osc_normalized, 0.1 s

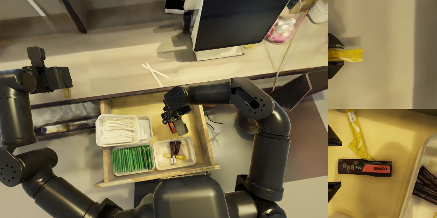R 391 -36 -98, 4 1 -100, -29 96 0, 54. L 610 463 59, 45 0 -89, 0 -100 0, 19. Camera 202 32 772, 26 -4 -96, -15 -99 0

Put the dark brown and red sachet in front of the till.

[-0.003, 0.004, -0.002, 0.007, 0.004, -0.003, -0.03, 0.000, 0.000, 0.000, 0.000, 0.000, 0.000, 0.85]
